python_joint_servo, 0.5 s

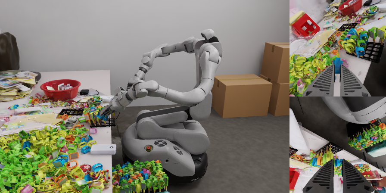R joints -19 -56 -77 -122 -94 39 18, 300 46 154, 49 59 -64, -77 64 0, 26. L joints 65 40 1 -92 14 25 -60, 444 325 151, 70 -35 -62, -69 -56 -46, 16. Base. Camera 258 1865 829, -5 -94 -34, -100 5 0
right.servo_j([-0.329, -0.977, -1.350, -2.129, -1.644, 0.678, 0.321])
right.gripper.move(0.026)
left.servo_j([1.138, 0.707, 0.016, -1.610, 0.240, 0.432, -1.047])
left.gripper.move(0.016)
base.move(0.000, 0.000, 0.000)

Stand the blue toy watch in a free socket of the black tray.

left.servo_j([1.311, 0.907, -0.051, -1.537, 0.311, -0.394, -0.829])
left.gripper.move(0.013)
